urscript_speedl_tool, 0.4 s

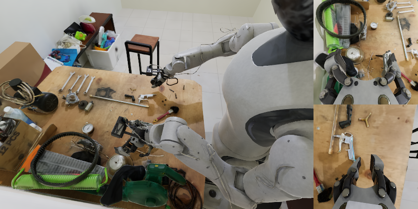R -26 759 693, -64 77 -4, 3 7 100, 27. L -140 584 241, -80 56 20, 24 -1 97, 120. Camera 812, 0 82 57, 100 0 0

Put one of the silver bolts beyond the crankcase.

speedl(in_tool([-0.107, -0.004, -0.087, -0.24, -0.38, 0.31]), a=5) # right
rq_move(198) # right
speedl(in_tool([0.000, 0.000, 0.000, 0.00, 0.00, 0.00]), a=5) # left
rq_move(0) # left
